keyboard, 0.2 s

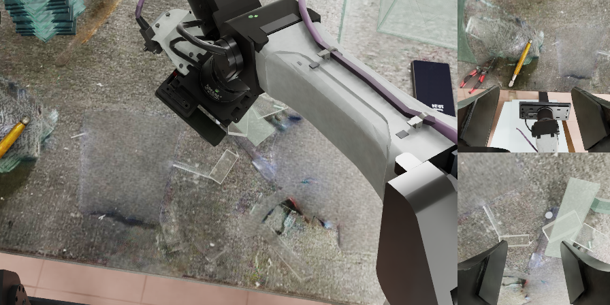R 32 625 305, -28 94 21, 58 -1 82, 65. L -240 402 303, 4 90 43, 99 1 -11, 87. Camera 699, 7 93 37, 100 -8 0

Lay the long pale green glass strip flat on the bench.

R> d3 f3 w20 k2 e3 l1 x5
